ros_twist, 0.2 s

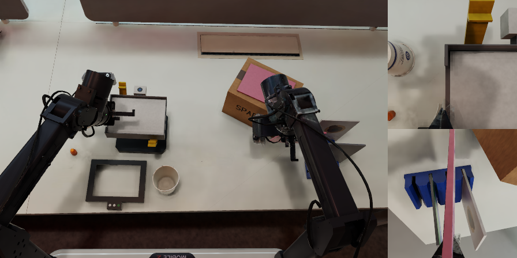R 344 -337 191, 15 -50 -85, 98 -4 20, 5. L 409 172 169, 47 -2 -89, -4 -100 0, 0. Camera 8 -11 957, 41 -6 -91, -2 -100 6

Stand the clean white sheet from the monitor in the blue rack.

right_twist: {linear: {x: 0.008, y: -0.117, z: -0.001}, angular: {x: 0.01, y: 0.12, z: -0.01}}
right_gripper: {position: 0.000}
left_twist: {linear: {x: 0.000, y: 0.000, z: 0.000}, angular: {x: 0.00, y: 0.00, z: 0.00}}
left_gripper: {position: 0.000}
